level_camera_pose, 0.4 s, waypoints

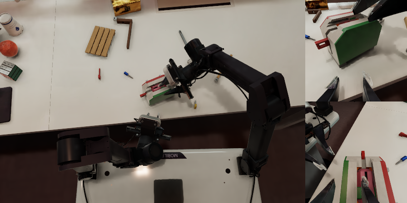R 42 792 326, -79 51 -35, -42 -2 91, 34. L -3 854 228, 22 31 92, 97 0 -23, 34. Camera 902, 0 95 33, 100 1 0
R511698331421551465458498591034 L499713307522531592597500477034

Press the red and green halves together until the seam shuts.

R513697333421551466460498592035 L499714307521532592598500478035
